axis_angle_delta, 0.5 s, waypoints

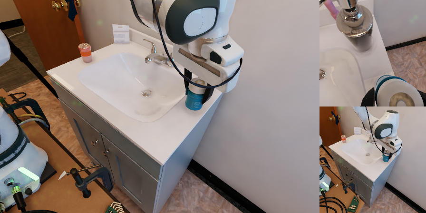R 447 -282 83, 12 -5 -99, -26 -97 1, 63. Camera 37 -415 432, 59 38 -71, 60 -80 7

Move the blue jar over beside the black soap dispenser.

position: 1.3 0.0 -3.4; rotation: 0.71 -0.67 -0.24 1.1; gripper: 2.2
